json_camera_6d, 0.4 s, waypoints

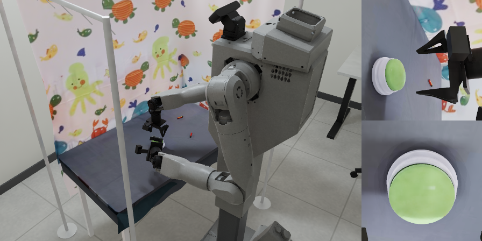R -144 74 2038, 1 83 56, -82 -32 48, 90. L -155 131 1842, -25 -35 90, 23 -93 -29, 89. Base. Camera 1309, 0 -83 -56
{"right": {"position": [-0.144, 0.074, 2.038], "rotation": [-0.577, 0.459, -0.676, -0.817, -0.316, 0.483], "gripper": 0.090}, "left": {"position": [-0.155, 0.131, 1.842], "rotation": [-0.940, -0.135, -0.314, 0.230, -0.929, -0.290], "gripper": 0.089}, "base": [0.000, 0.000, 0.000]}

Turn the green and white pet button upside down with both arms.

{"right": {"position": [-0.139, 0.094, 2.065], "rotation": [-0.586, 0.467, -0.662, -0.811, -0.326, 0.486], "gripper": 0.090}, "left": {"position": [-0.155, 0.131, 1.842], "rotation": [-0.940, -0.135, -0.314, 0.230, -0.929, -0.290], "gripper": 0.089}, "base": [0.000, 0.000, 0.000]}
